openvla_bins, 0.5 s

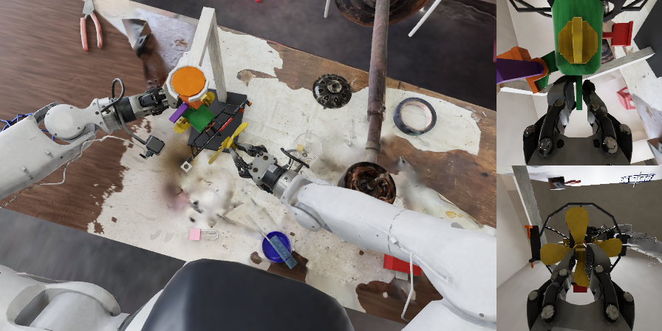R -36 -43 707, -77 -54 34, -63 74 -23, 15. L -165 -168 678, 91 -31 26, -25 5 97, 9. Camera 833, 0 -27 -96

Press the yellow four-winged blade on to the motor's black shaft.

125 125 127 128 128 128 0 128 128 128 128 128 128 0
